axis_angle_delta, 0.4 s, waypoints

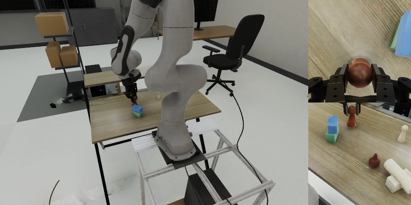R 346 104 65, -17 -21 -96, -76 65 -1, 29. Camera -562 304 663, 77 -29 -57, -35 -94 0

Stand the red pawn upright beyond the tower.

position: 0.4 0.5 -0.6; rotation: 0.51 0.80 0.31 0.5; gripper: 0.0
